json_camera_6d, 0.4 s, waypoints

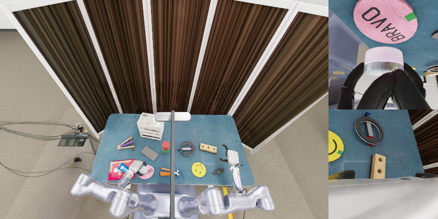R 452 337 1091, -53 -4 85, 18 -98 6, 96, tips -20 76 136, -31 154 143, -31 74 86, -43 74 67, -58 71 57. L -168 493 1136, 67 59 44, 28 -76 59, 59, tips 24 87 128, 45 133 145, 34 77 77, 47 83 63, 62 81 51. Camera 1289, 0 -62 -79
{"right": {"position": [0.452, 0.337, 1.091], "rotation": [-0.827, -0.187, -0.530, 0.182, -0.981, 0.063], "gripper": 0.096, "thumb": [-0.020, 0.076, 0.136], "index": [-0.031, 0.154, 0.143], "middle": [-0.031, 0.074, 0.086], "ring": [-0.043, 0.074, 0.067], "little": [-0.058, 0.071, 0.057]}, "left": {"position": [-0.168, 0.493, 1.136], "rotation": [-0.685, 0.276, 0.674, 0.278, -0.756, 0.592], "gripper": 0.059, "thumb": [0.024, 0.087, 0.128], "index": [0.045, 0.133, 0.145], "middle": [0.034, 0.077, 0.077], "ring": [0.047, 0.083, 0.063], "little": [0.062, 0.081, 0.051]}}

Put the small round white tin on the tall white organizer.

{"right": {"position": [0.452, 0.337, 1.091], "rotation": [-0.827, -0.187, -0.530, 0.182, -0.981, 0.063], "gripper": 0.096, "thumb": [-0.020, 0.076, 0.136], "index": [-0.031, 0.154, 0.143], "middle": [-0.031, 0.074, 0.086], "ring": [-0.043, 0.074, 0.067], "little": [-0.058, 0.071, 0.057]}, "left": {"position": [-0.167, 0.349, 1.133], "rotation": [-0.678, 0.356, 0.644, 0.115, -0.813, 0.571], "gripper": 0.014, "thumb": [0.024, 0.087, 0.128], "index": [0.045, 0.133, 0.145], "middle": [0.034, 0.077, 0.077], "ring": [0.047, 0.083, 0.063], "little": [0.062, 0.081, 0.051]}}
